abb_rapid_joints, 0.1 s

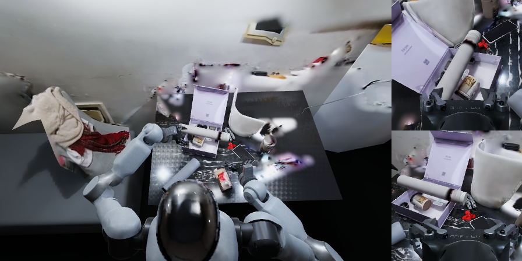R joints -88 38 18 137 59 -34 37, 426 -218 193, 82 13 -56, 16 -99 0, 102. L joints 28 -51 13 -95 -1 37 51, 575 38 175, 40 -57 -72, -91 -23 -33, 77. Camera -84 -23 1309, 52 1 -85, 0 -100 -2
T_ROB_R: MoveAbsJ [-87.9,38.3,18.3,137.2,59.2,-34.0,37.0], vmax, fine, tool0;
T_ROB_R: g_MoveTo 101.8;
T_ROB_L: MoveAbsJ [28.1,-50.9,13.0,-95.1,-1.5,37.1,50.8], vmax, fine, tool0;
T_ROB_L: g_MoveTo 77.3;

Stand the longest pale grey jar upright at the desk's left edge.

T_ROB_L: MoveAbsJ [16.8,-56.9,21.6,-85.6,3.6,37.0,59.0], vmax, fine, tool0;
T_ROB_L: g_MoveTo 76.5;
